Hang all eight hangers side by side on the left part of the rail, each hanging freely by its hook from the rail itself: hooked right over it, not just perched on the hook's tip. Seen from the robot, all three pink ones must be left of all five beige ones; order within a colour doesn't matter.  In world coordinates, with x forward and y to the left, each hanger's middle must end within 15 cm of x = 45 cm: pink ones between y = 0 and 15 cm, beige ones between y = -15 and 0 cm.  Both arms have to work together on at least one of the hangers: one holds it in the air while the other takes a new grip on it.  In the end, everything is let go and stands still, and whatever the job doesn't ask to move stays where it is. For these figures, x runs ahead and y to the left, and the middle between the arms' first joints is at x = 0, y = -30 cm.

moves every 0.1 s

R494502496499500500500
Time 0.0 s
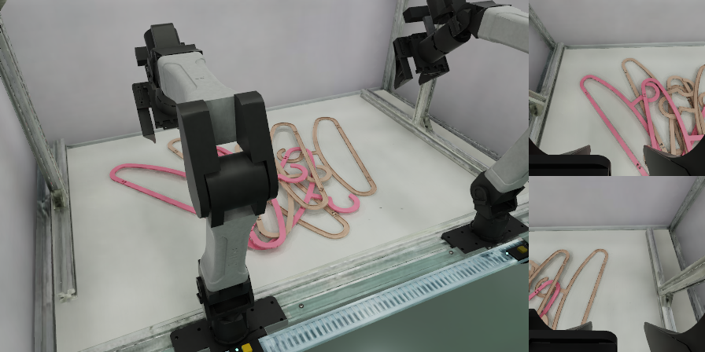C536 R594605495474567569594501535073 L455609433478570568594497534073

R488504493498500499500
R473509482495501498500
R460515472492503497500
R448523461490505495500
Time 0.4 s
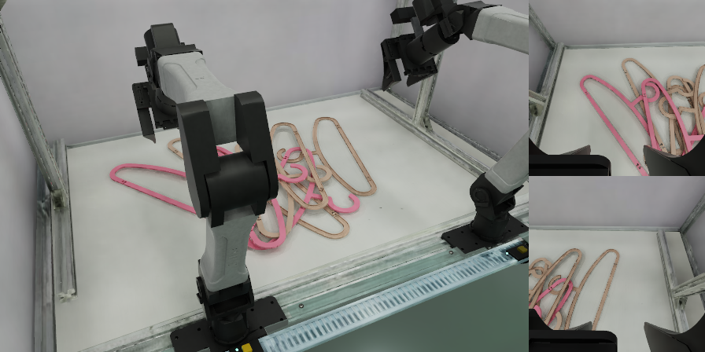C536 R583604489470567568592501540073 L455609433478570568594497534073

R445532455487508493500
R447540452486511490494
R451542451487514489494
R454540452491515489488
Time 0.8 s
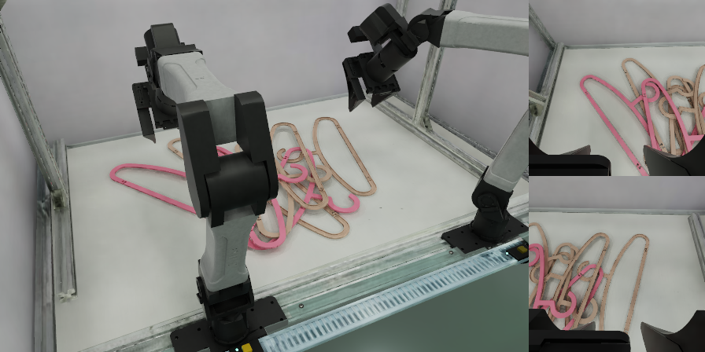C536 R559612473473575560592501540064 L455609433478570568594497534073

R454538452494516490494
R455538451497515491485
R455538451499514492500
R456539451501514493486
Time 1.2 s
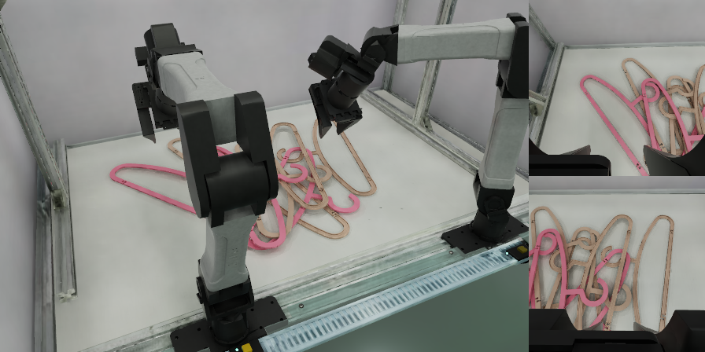C536 R538621455479578559594499534045 L455609433478570568594497534073

R456538452502513494500
R456539452504512495486
R457540452505511496500
R464539456506510497495
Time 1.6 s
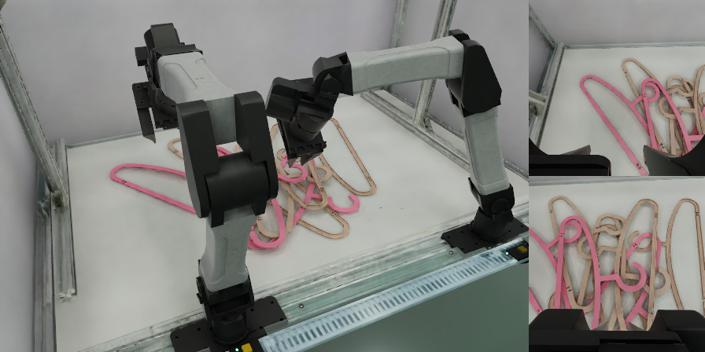C536 R518630437481576562596500529030 L455609433478570568594497534073

R471538460506509497505
R485531474506508496500
R494526485506507496500
R505519496505506494500
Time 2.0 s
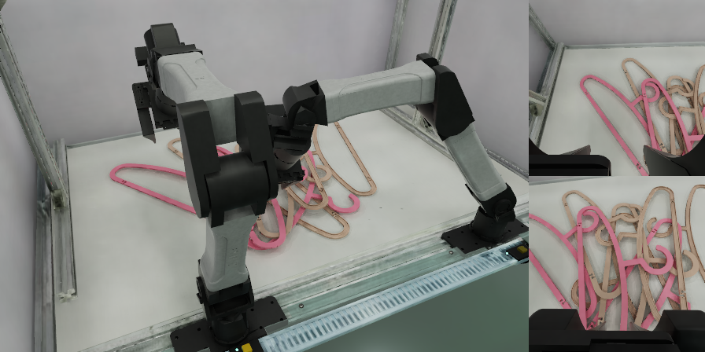C536 R508636426481574565597503525032 L455609433478570568594497534073

R510516502504504493500
R511515504503503492500
R512517503503502492500
R511517503503501492500
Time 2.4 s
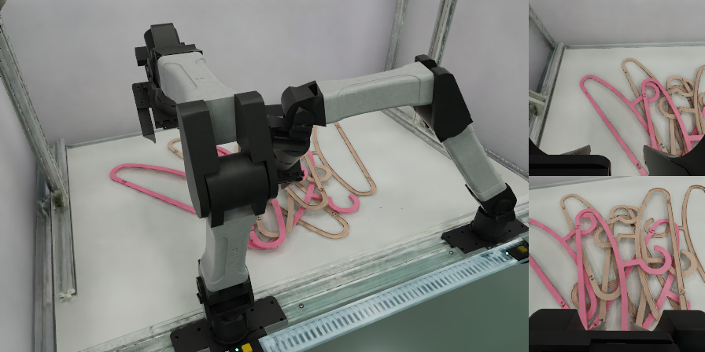C536 R508636426482573566597504522032 L455609433478570568594497534073

R511517502503501492500
R510516502502501492500
R508514501501500493500
R505507500501500496500
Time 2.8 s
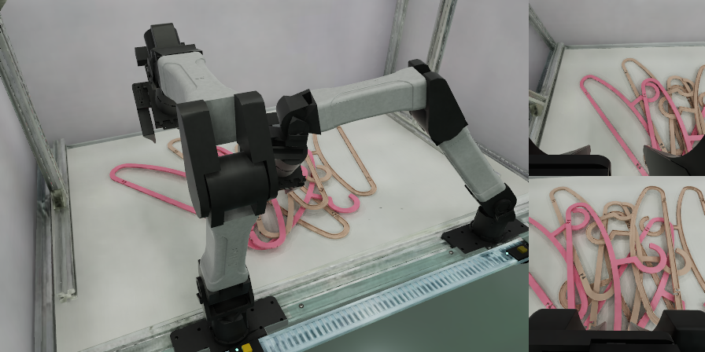C536 R510640427488573568598496521032 L455609433478570568594497534073

hold
R500498499
R499498499
R499498498
R499498499
R499498499
R499498500
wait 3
R499501502
R498503503
R497511508499500502500
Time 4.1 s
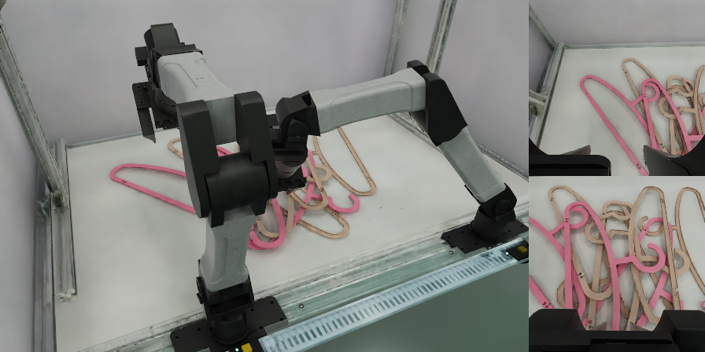C536 R511640427489572568598495521032 L455609433478570568594497534073

R495518513
R494522516
R491518518498499504500
R490515516498499505500
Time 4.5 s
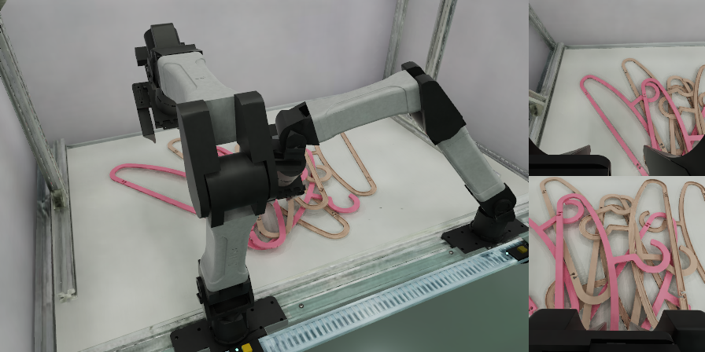C536 R511648430490572568598494521032 L455609433478570568594497534073

R491513512498499504500
R490508507498499504500
R490508505498499504500
R494510505498499503500
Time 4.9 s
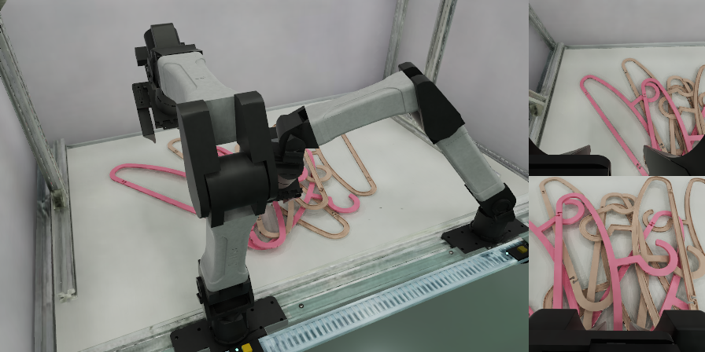C536 R509651432488572568598497521032 L455609433478570568594497534073

R497513506
R498511507
R497508506
R497505505
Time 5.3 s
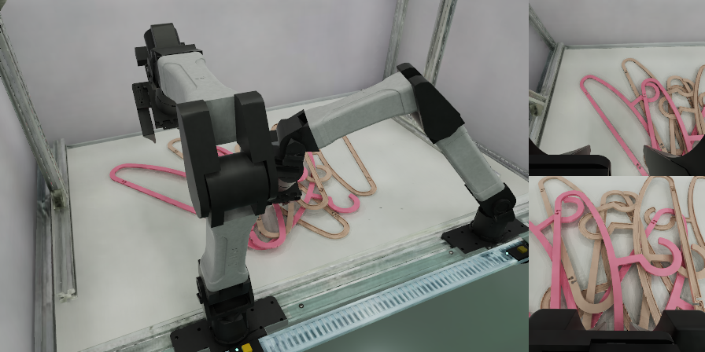C536 R509653432487572568598498521032 L455609433478570568594497534073

R498506505
R499505504
R499505504
R500505503
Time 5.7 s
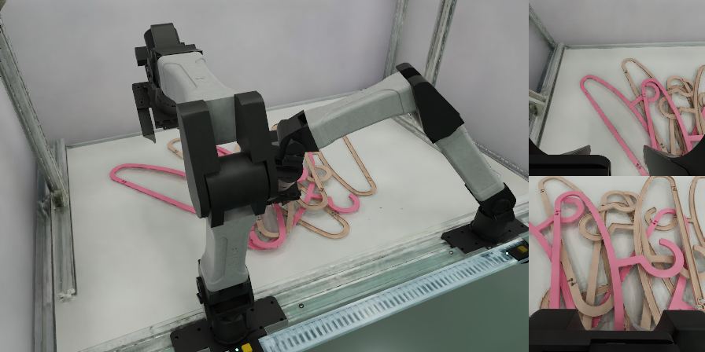C536 R509654433487572568598498521032 L455609433478570568594497534073

R500503501
R499502499
R499500498
hold
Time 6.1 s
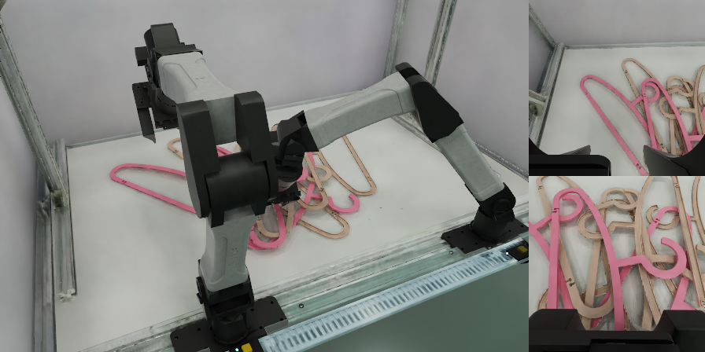C536 R509654434486573567598498522032 L455609433478570568594497534073

hold
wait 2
L501502504499503502500
L502503507498506504500
R500499500500500500467 L505507518496514510500
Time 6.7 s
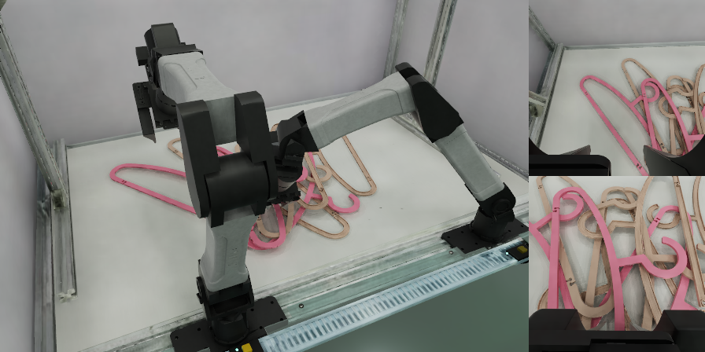C536 R509655434486573567598498522025 L456609434478570568595498532073

R501499500500500500467 L507510529494522516500
R500499500500500500482 L509508541495529523500
R501499500500500500488 L508504548497532528500
R501498500500500500488 L506486550504531534500
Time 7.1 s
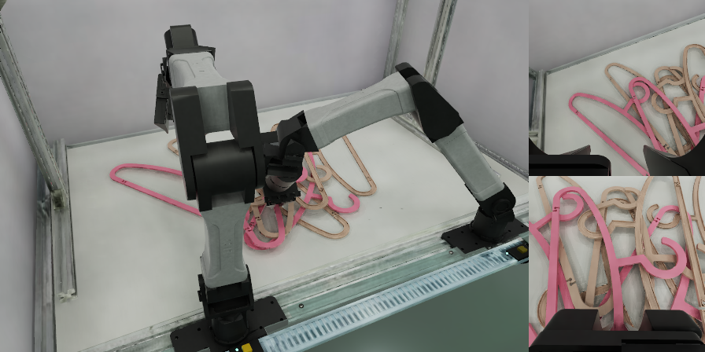C536 R509655434486573567598498522012 L460611444485569570599517504073

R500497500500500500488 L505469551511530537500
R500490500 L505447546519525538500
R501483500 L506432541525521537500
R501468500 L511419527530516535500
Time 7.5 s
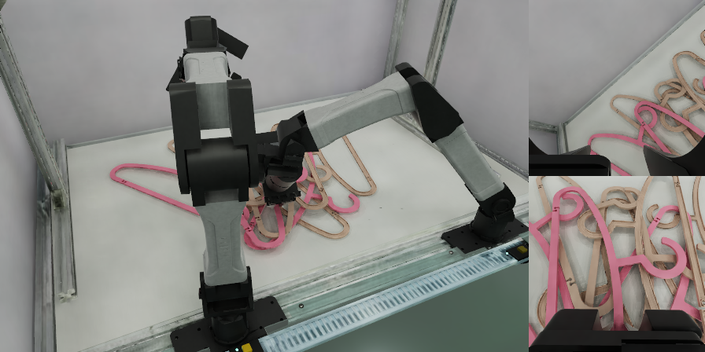C536 R509654434487573567597497522012 L462600458487551585586548484073

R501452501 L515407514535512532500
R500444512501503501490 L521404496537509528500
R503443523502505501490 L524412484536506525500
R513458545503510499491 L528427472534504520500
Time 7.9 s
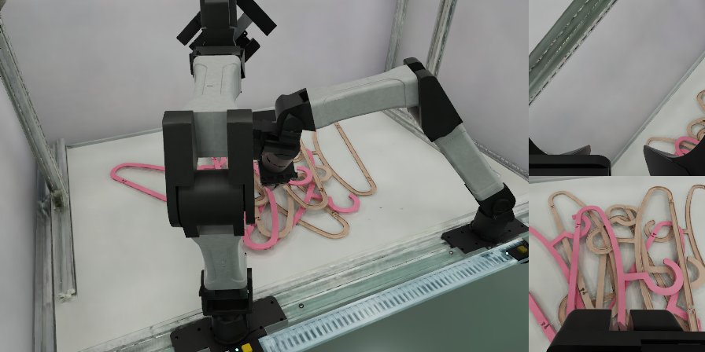C536 R506643435485573567598500521000 L468572459489515598571571497073

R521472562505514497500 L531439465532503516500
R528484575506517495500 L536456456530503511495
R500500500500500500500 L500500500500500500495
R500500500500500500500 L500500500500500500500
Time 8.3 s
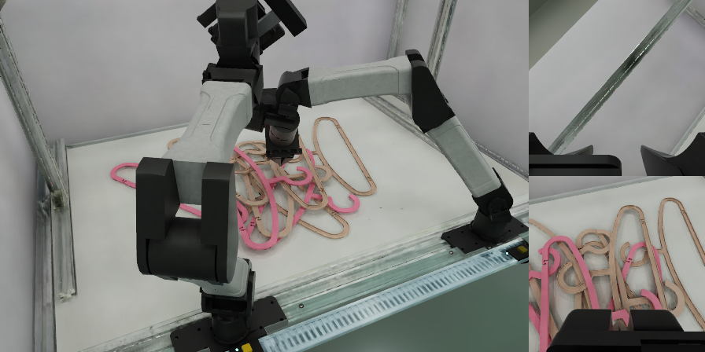C536 R512639455498572569600499504000 L480554448499483599564576514066

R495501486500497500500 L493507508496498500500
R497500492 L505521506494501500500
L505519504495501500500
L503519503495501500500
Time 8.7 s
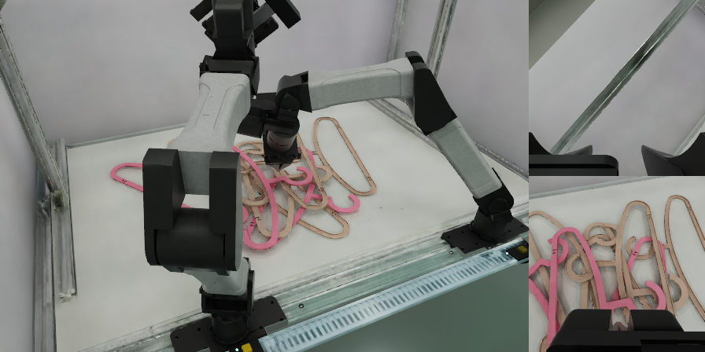C536 R510639449495573569600499509000 L477552450495483598563576516068

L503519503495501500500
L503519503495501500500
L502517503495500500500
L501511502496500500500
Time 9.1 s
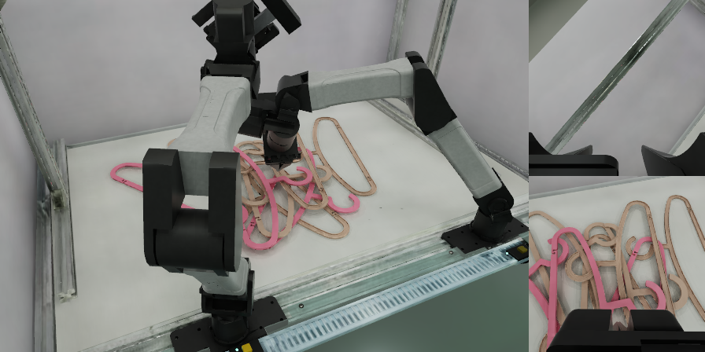C536 R510639449495573569600499509000 L477555450496486599563576514068

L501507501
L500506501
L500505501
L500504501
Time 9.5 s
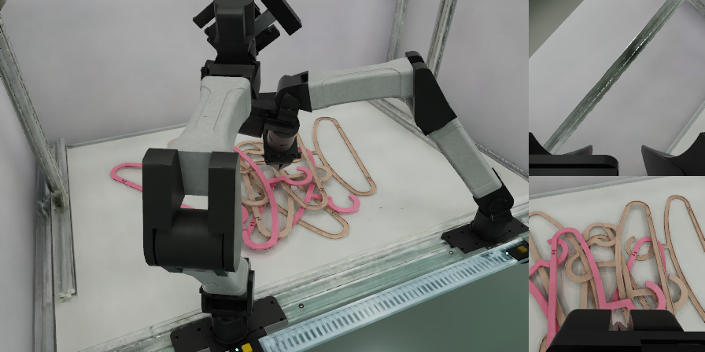C536 R510639450495573569600499509000 L478556450496487599563576513068

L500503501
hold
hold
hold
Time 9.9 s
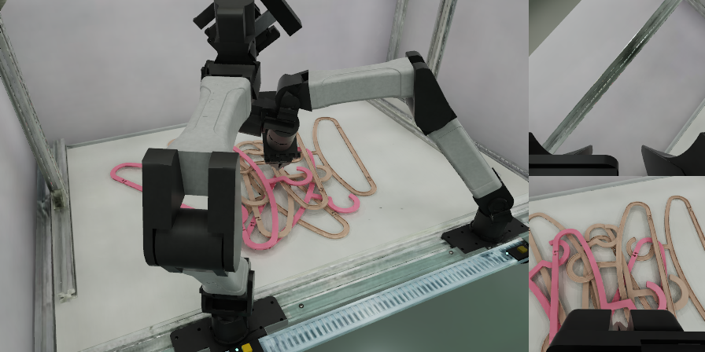C536 R510639450495573569600499508000 L478557450496488599563576512068

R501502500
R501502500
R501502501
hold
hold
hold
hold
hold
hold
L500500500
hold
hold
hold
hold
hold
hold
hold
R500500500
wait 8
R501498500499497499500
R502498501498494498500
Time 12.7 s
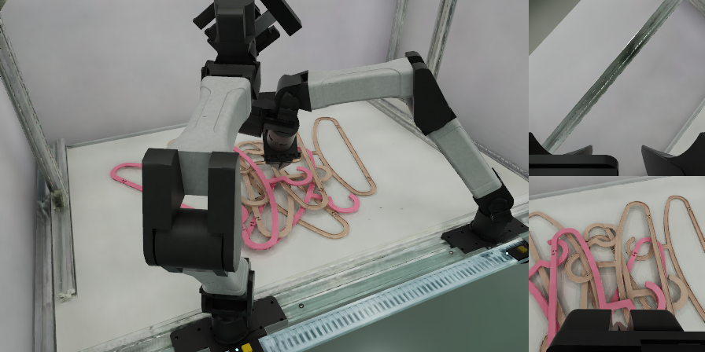C536 R510639450495573569600498509000 L478557450496488599563576512068

R504497501496485495500
R506496501493477493500
R507490500489467493500
R503477499487460496500
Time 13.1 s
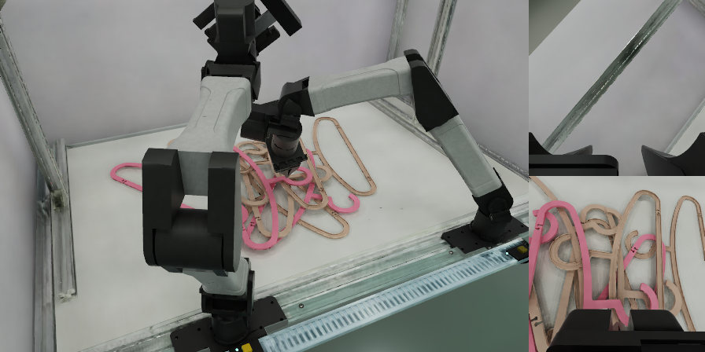C536 R517645452496578562594482528000 L478557450496488599563576512068

R500470499487454500514
R498470497488451502509
R500476495489448502515
R501481494489446502500
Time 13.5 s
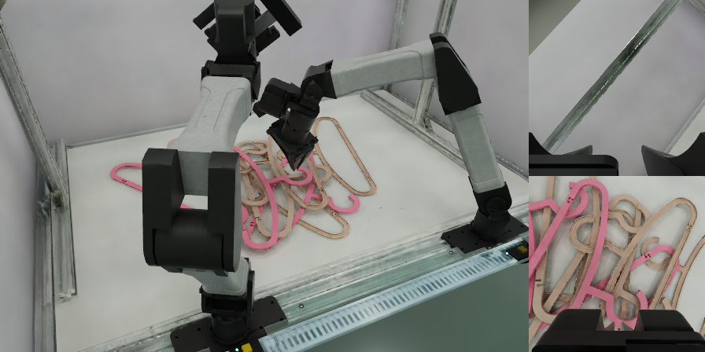C536 R523641455480587545574483566013 L478557450496488599563576512068

R502484494490445503515
R504483495491445505507
R505482494493444508514
R507482493494444510507
